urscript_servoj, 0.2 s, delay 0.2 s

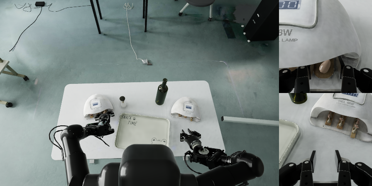R joints 46 -60 -17 109 86 20 31, 339 -309 74, 72 13 -68, 18 -98 0, 39. L joints -68 18 27 -70 -137 -24 -38, 489 272 25, 67 19 -71, 27 -96 0, 43. Camera 13 0 1235, 47 1 -88, 2 -100 0
servoj([0.8093, -1.0416, -0.2978, 1.9034, 1.5024, 0.3466, 0.5344]) # right
rq_move(142) # right
servoj([-1.1788, 0.3137, 0.4665, -1.2150, -2.3833, -0.4112, -0.6552]) # left
rq_move(130) # left

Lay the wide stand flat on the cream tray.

rq_move(138) # right
servoj([-1.1700, 0.3180, 0.4524, -1.2077, -2.3820, -0.4007, -0.6605]) # left
rq_move(188) # left
